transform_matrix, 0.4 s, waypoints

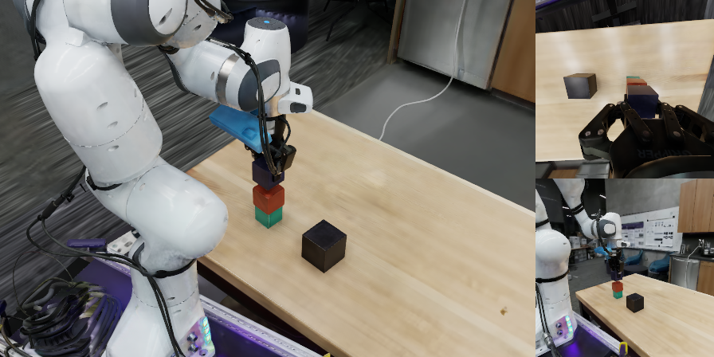R 358 5 144, 0 0 -100, 29 96 0, 50. Camera -515 -486 969, 67 37 -64, 49 -87 0
matrix: -0.958 0.285 0.000 0.358 0.285 0.958 0.000 0.005 0.000 0.000 -1.000 0.144; gripper: 0.050

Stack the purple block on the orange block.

matrix: -0.955 0.297 -0.003 0.358 0.297 0.955 0.000 0.005 0.002 -0.001 -1.000 0.128; gripper: 0.010
